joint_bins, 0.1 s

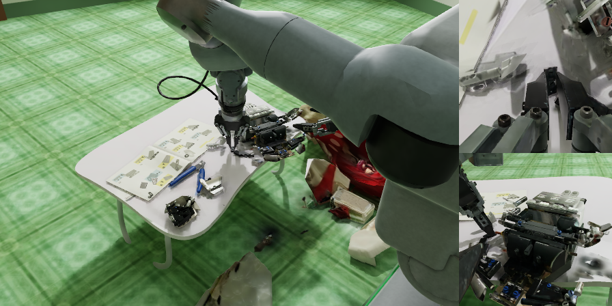R joints -102 71 29 129 17 -13 3, 416 -199 107, 95 16 -28, 16 -99 -2, 101. L joints -38 -88 106 -72 -127 37 -6, 548 -75 11, 16 -20 -97, -76 -65 0, 9. Camera -119 642 716, 55 -58 -60, -72 -69 0

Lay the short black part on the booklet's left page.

128 128 128 128 128 128 128 255 125 129 127 125 126 129 126 0
